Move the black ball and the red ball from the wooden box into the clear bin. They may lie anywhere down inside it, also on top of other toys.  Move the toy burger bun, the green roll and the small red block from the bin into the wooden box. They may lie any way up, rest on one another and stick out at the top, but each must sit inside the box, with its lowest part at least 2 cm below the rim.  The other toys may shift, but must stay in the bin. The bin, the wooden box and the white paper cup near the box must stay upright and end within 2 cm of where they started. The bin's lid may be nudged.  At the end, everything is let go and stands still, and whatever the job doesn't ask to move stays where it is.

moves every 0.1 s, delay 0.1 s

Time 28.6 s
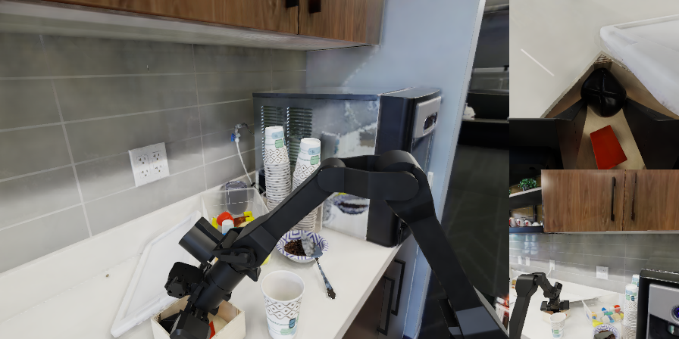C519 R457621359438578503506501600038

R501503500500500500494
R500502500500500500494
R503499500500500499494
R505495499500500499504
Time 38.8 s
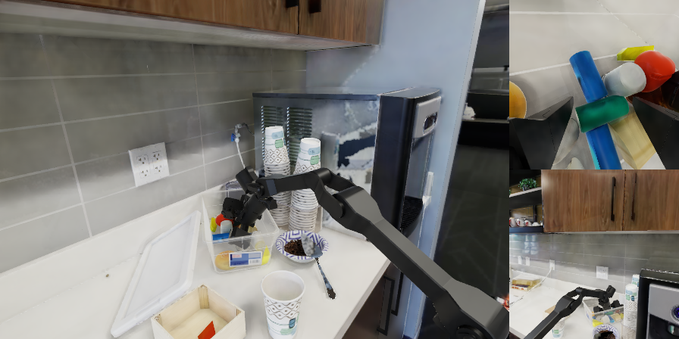C519 R476625452448579534515469594070

R500500500500500500488
R500500500500500500488
R500501500500500499488
R500500500500500500488
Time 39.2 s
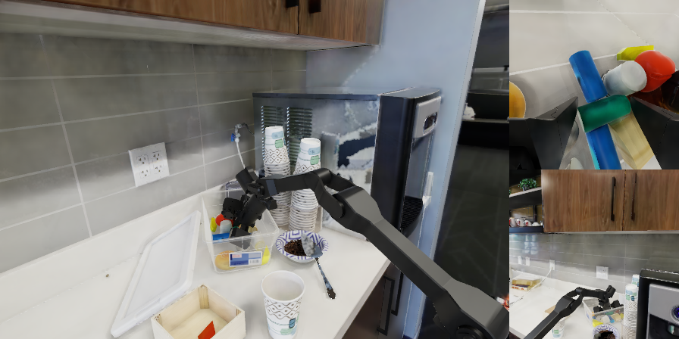C519 R476625452449579534515469594061

R500499500500500500494
R500501500500500500494
R500495499500500500494
R501492497500500500504
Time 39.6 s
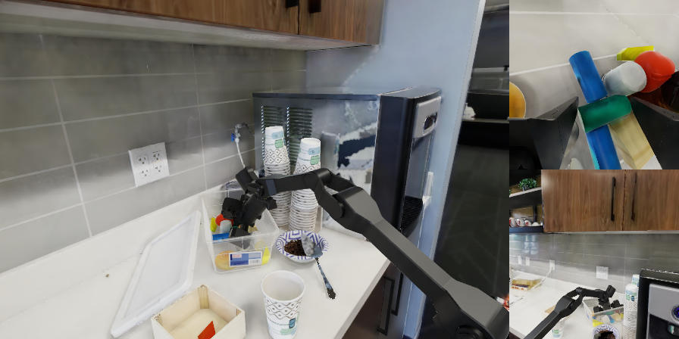C519 R476624452449579534514469594061

R501484497
R501479496
R502470495501502501500
R502462494502504502500
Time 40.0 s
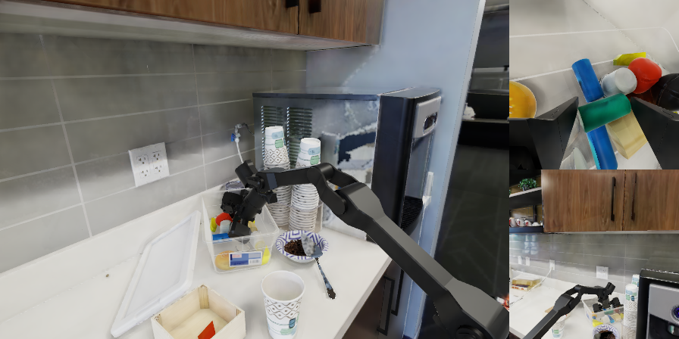C519 R476618451448579534515469594061

R501455493503506503500
R501449493503507503500
R502446494503507503500
R502445494503507504500
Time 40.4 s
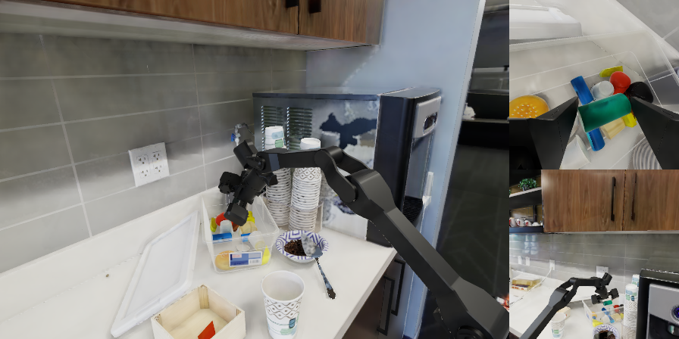C519 R477599448449575541523466591061

R501468496502504502500
R501489499
hold
hold
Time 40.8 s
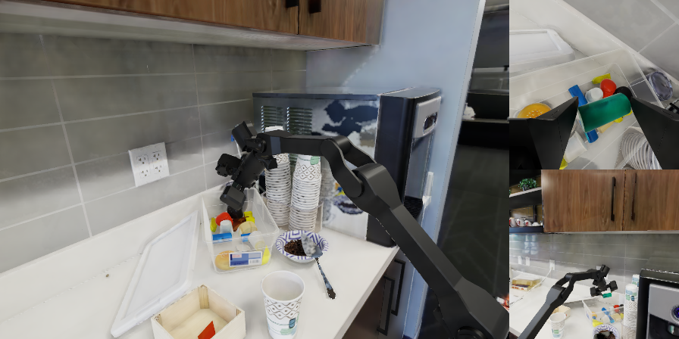C519 R477588447449573546528464589061

hold
hold
R498500496499500501500
R492500486497501502500
R485500473494503503500
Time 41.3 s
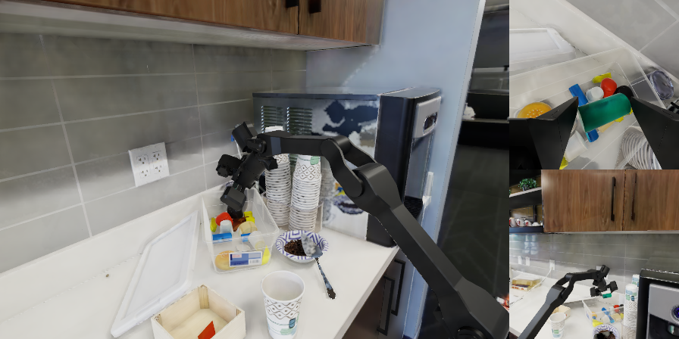C519 R476588446449573545529465589061

R480500459492504505500
R478502447489505506500
R479504438487506506500
R481504430486507507500
